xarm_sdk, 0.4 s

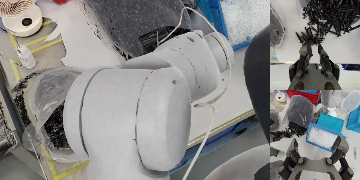R 450 -333 259, 75 24 -62, 31 -95 1, 121. L 399 -50 69, 34 0 -94, 1 -100 1, 16. Camera 91 210 843, 38 -20 -90, -47 -88 0
right.set_servo_cartesian([449.5, -333.5, 258.9, 179.5, -52.0, 18.2])
right.set_gripper_position(850)
left.set_servo_cartesian([398.7, -50.0, 69.5, 179.7, -19.8, 0.9])
left.set_gripper_position(114)

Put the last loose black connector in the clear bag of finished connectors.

left.set_servo_cartesian([400.9, -55.2, 54.4, 179.7, -20.0, 0.6])
left.set_gripper_position(115)
